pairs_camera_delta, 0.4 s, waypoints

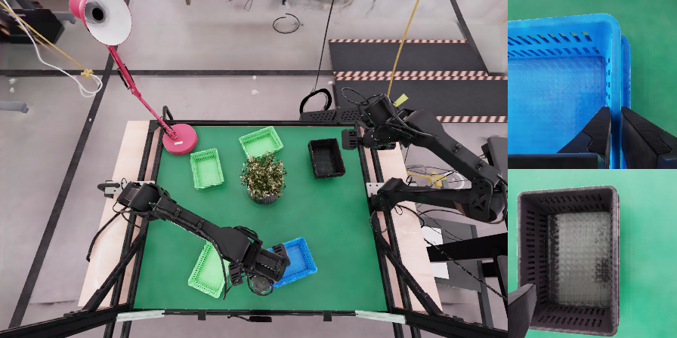R 347 -84 829, -22 8 97, 98 -1 22, 78. L 35 315 748, 32 58 75, -92 39 9, 5. Camera 922, -1 -40 -92

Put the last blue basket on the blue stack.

R: position x=+0 y=+0 z=+0 rotation rx=+0.0 ry=+0.0 rz=+0.1 grip=+1 | L: position x=+0 y=+5 z=+11 rotation rx=+0.1 ry=+0.1 rz=-0.2 grip=-5
